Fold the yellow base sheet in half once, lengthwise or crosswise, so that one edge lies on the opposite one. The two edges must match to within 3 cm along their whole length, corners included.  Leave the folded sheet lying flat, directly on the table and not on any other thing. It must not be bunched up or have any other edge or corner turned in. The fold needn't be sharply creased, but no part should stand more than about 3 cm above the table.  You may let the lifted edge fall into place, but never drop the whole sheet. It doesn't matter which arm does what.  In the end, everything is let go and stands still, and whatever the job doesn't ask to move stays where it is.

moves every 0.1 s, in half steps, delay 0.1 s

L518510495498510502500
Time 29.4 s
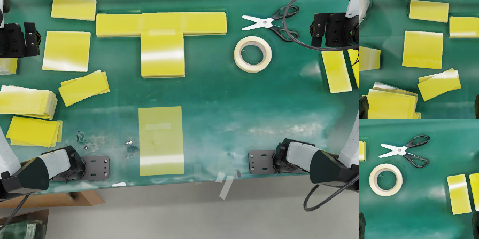C579 R581674341499586551600499502098 L402675334497587549600500506098

L537518490496518504500
L561526483496530506492
L571524478500538508492
L557514481504532508500
L555516483502532508495
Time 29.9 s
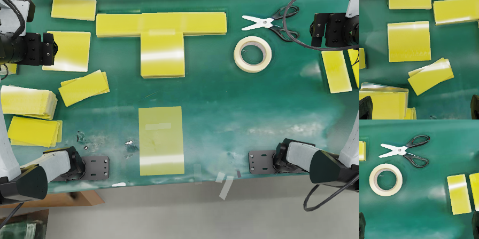C579 R581674341499586551600499502098 L413682331505590543599500488091

L561522483501536510495
L553520485502532508500
L553522483502532508495
L559524483501536510495
L553520485502532508500
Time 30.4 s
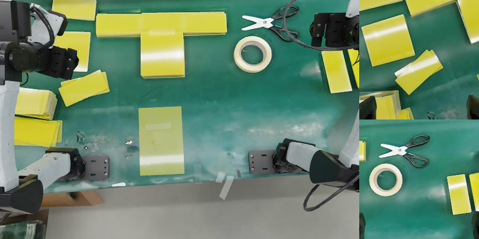C579 R581674341499586551600499502098 L426689327511592538594503466082

L553524485502532508494
L557528483502534508494
L551522485502530506500
L551524485500532506495
L557528485502536506495
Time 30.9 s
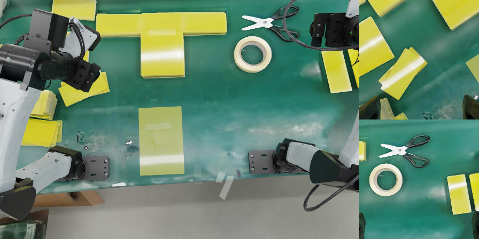C579 R581674341499586551600499502098 L437696324515594531585504447074

L551528487500532506500
L553532487500532506495
L559538487500536508495
L551536489498532508500
L551538487496532508494
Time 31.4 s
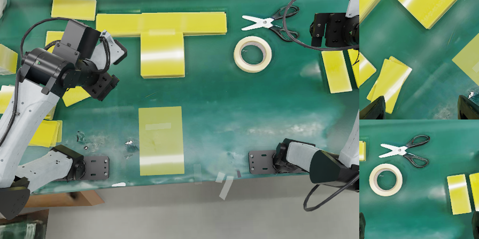C579 R581674341499586551600499502098 L449703320519595524570505429067

L557540487498536506494
L551538487498532506500
L553542485496534506495
L559544485496538506495
L551538487498534506500
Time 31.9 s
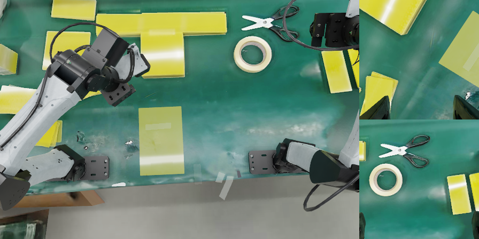C579 R581674341499586551600499502098 L460711317519597517553505416057

L551542485496536506495
L559546483496538504495
L553542485496534504500
L551546481494536504494
L551542483494536502494
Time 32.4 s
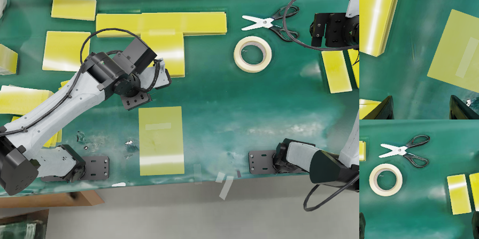C579 R581674341499586551600499502098 L469720315517598511535504406049

L551544481494536502500
L535530482494526500500
L531522484496522500495
L531520488496520498495
L533522488496520498500
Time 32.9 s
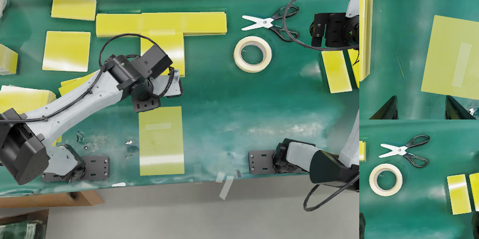C579 R581674341499586551600499502098 L475727313515599505520502402042

L531520490496518498500
L527514490496518498500
L527512492496516498500
L526510494498516496500
L530508494498514494500
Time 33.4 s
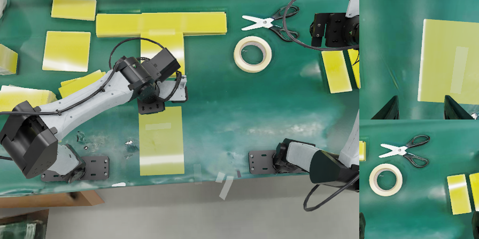C579 R581674341499586551600499502098 L478732312513599501512500401042

L528506494498514494500
L524502495498512494500
L520498497498508494500
L518496497500508494500
L518494497500506494500
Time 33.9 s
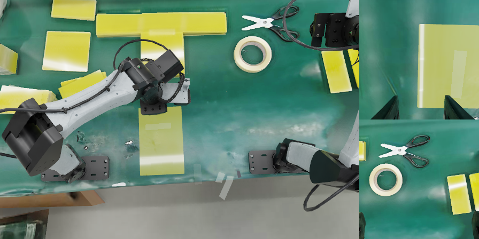C579 R581674341499586551600499502098 L479733311513599500509499400042

L518494497500506494500
L518494499500506494500
L518494499500506494500
L518494499500506494500
L518494499500506494500
L518494499500506494500
L516494499498504496500
L512494501
L510492503
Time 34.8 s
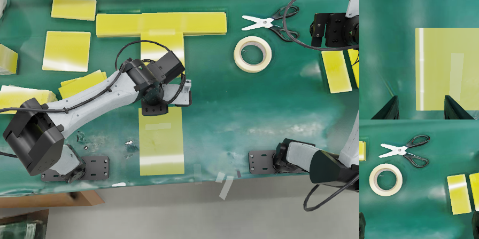C579 R581674341499586551600499502098 L480734311514599499507498400042

L510490505
L508490504
L508490504
L508492504
L508492504
L508492504
L508492504
L508492504
L506492504
L504494502
hold
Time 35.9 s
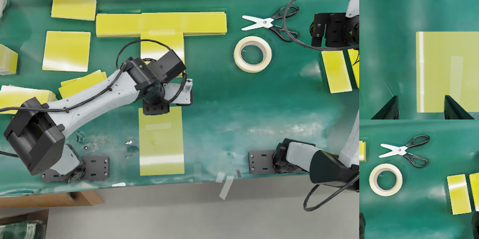C579 R581674341499586551600499502098 L481733311515599500506499400042

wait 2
L496512500500500504500
L492526498500500508500
L486546495499502516500
L480562497501502522500
L474576497500500528500
L470582496500500532500
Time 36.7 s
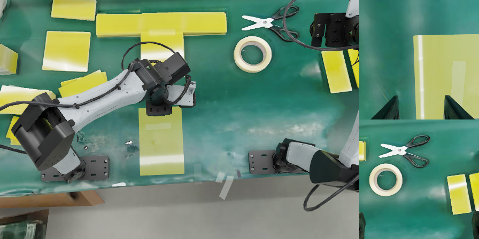C579 R581674341499586551600499502098 L483739311510599498504497400042

L468572494500498526500
L472558496503496518500
L474542497503496510500
L474538497501494510500
L472534492499494510500
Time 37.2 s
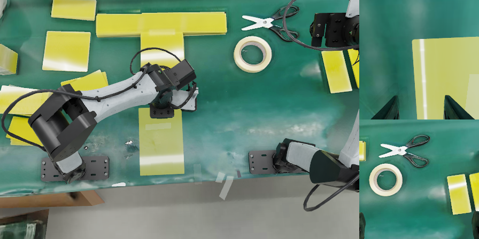C579 R581674341499586551600499502098 L482748311503600498503498400042

L472532492499494510500
L472526492501494510460
L472522494501494510460
L474520495501494510484
L474518495499496510493
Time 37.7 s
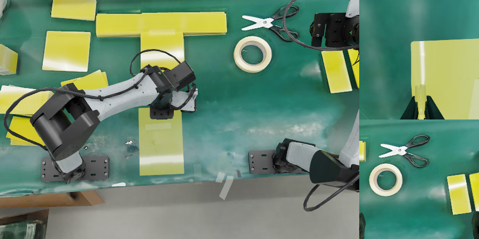C579 R581674341499586551600499502098 L482750311503600498503498400008

L474518493499496510493
L474518495499496510493
L474486497499496510493
L474452499499496510493
L482422493520494507493
L500400498542496498493
L501394474554496499493
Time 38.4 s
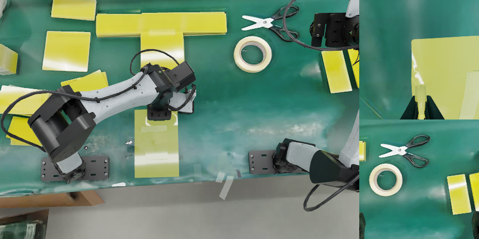C579 R581674341499586551600499502098 L480742308499600502501502400008

L492404459558490501493
L483440475544486505493
L476472501530482504493
L469496516518482505493
L469502516512486507493
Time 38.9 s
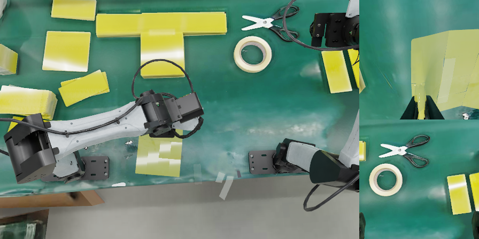C579 R581674341499586551600499502098 L483729301501597524501524403009

L469502510508490506493
L469502508506490506493
L471502508506490506493
L471502508506492504493
L473502508506492504493
L472502506506492506493
L472502506506492506493
L473502508506492504493
L473502508506492504493
L474502506506492504493
L472504506506492506493
L470492492514498505493
L471480476524504505493
L472470464530508504493
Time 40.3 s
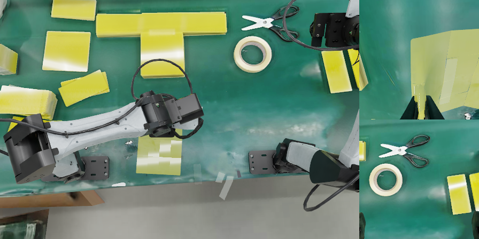C579 R581674341499586551600499502098 L483728300501596527499527404009

L474466466532508502493
L470472458538500502493
L471476446544494503493
L473482452544488501493
L476492459546484495493
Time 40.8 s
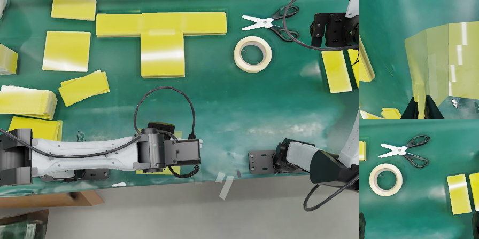C579 R581674341499586551600499502098 L482722284504590544487544411009

L480504457549482491493
L483514455548482493493
L484528459549482491493
L492532461549482485493
L496532464547486483493
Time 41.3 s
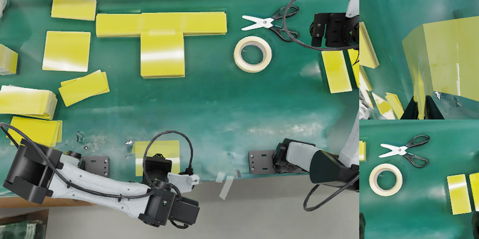C579 R581674341499586551600499502098 L480727270502576564486564424009

L500540470545488481493
L507540474541490478493
L511538479535492478493
L513520491525494477493
L512516499517496479493
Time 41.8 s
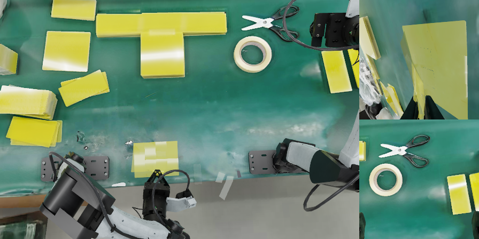C579 R581674341499586551600499502098 L479738261501561579489579440009

L512514501513496483493
L512520501513498487493
L510520501511500489493
L510514501509502488493
L510510503509502488493
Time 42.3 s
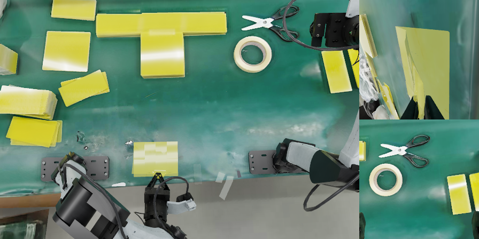C579 R581674341499586551600499502098 L479743260501558581493581442009

L510510503509502490493
L510512503509502490493
L510512503509502490493
L510506505507502490493
L510500507507502490493
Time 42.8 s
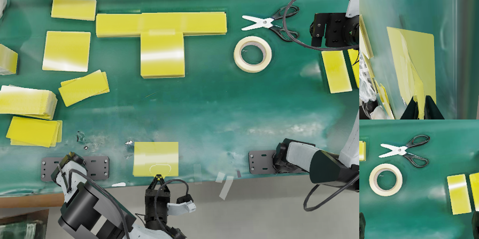C579 R581674341499586551600499502098 L480746259501557582494582443009

L508496506506502492493
L508496506506502492493
L508494508506502492493
L508496508506502492493
L508496508506502492493
L508494508506502492493
L508496508506502492493
L508496508506502492493
L508494508506502492493
L508494508506502492493
L508496508506502492493
L508496508506502492493
L508496508506502492514
L508494508506502492510
L508494508506502492507
L506496508506502492500
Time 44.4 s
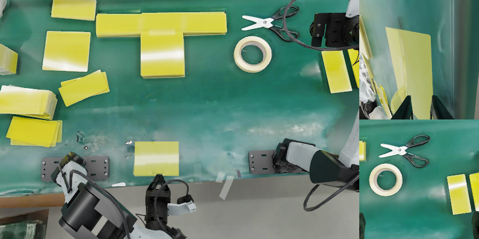C579 R581674341499586551600499502098 L480746259502557582494582443018

L506496506506502494500
L506496506506502494500
L504496506506502494500
L505488490506502494510
L504482472506502494510
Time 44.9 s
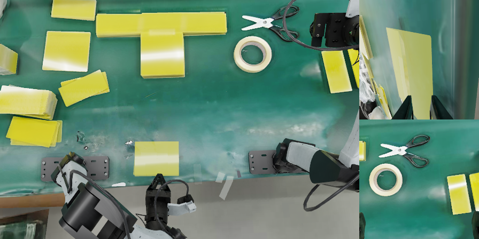C579 R581674341499586551600499502098 L480746258502557582495582443023

L502462464490508491520
L500448464475512487516
L497420476463514484523
L495400486459518486516
L488432499474514495507
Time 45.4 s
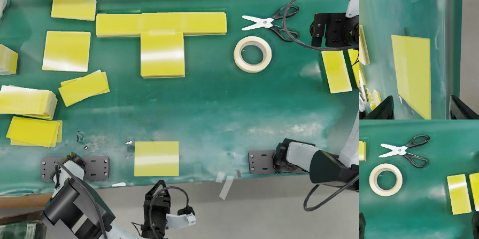C579 R581674341499586551600499502098 L483734250515569571500572430059

L486472505490510503500
L483502513501506510500
L485506513504504508500
L485506515504502506500
L487504515
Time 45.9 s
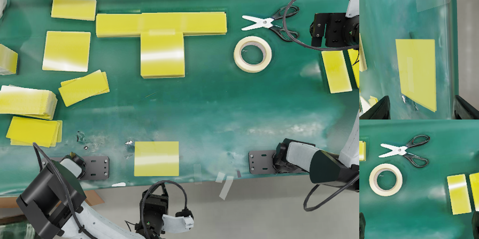C579 R581674341499586551600499502098 L482729249518573566497567426059

L487504515
L487504515
L487504515
L487502515
L487502515
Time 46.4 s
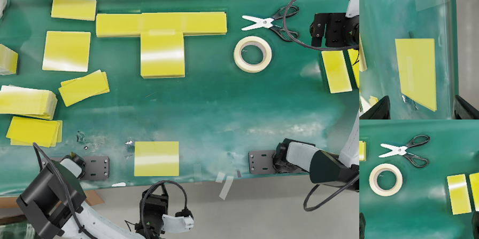C579 R581674341499586551600499502098 L482730249518573566496567426059

L487504515
L489504513
L487502515
L487502515
L489502515
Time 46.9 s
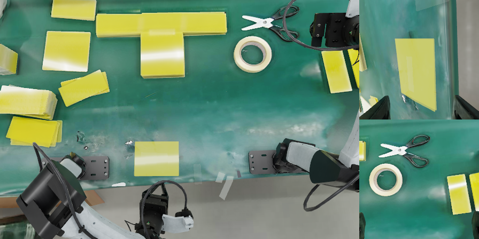C579 R581674341499586551600499502098 L482730249518573566496567426059

L489504515
L489502515
L487502515
L487502515
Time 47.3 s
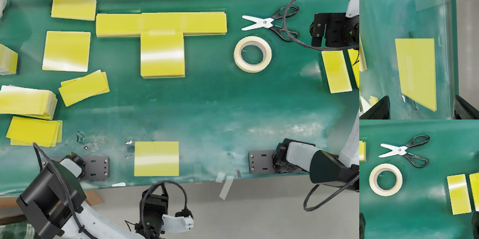C579 R581674341499586551600499502098 L482730249518573566496567426059

L489504515
L489504515
L487502515
L487502515
done
